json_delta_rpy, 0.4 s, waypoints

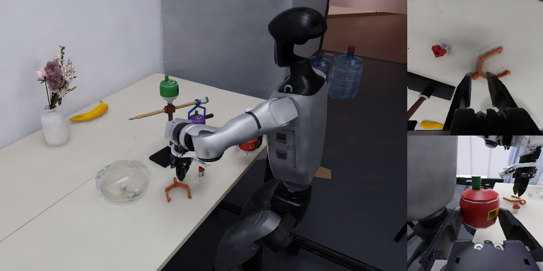R 138 -17 78, -35 94 -3, 94 35 1, 60. L 242 201 49, 6 -7 -100, -27 96 -8, 26. Camera -264 889 718, 46 -72 -52, -84 -54 0

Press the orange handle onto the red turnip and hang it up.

{"right": {"position": {"x": 0.1, "y": 0.2, "z": 0.1}, "rotation": {"roll": 0.0, "pitch": -0.1, "yaw": 0.1}, "grip": 0.53}, "left": {"position": {"x": 1.8, "y": 0.6, "z": -32.0}, "rotation": {"roll": 0.0, "pitch": -0.3, "yaw": -0.2}}}
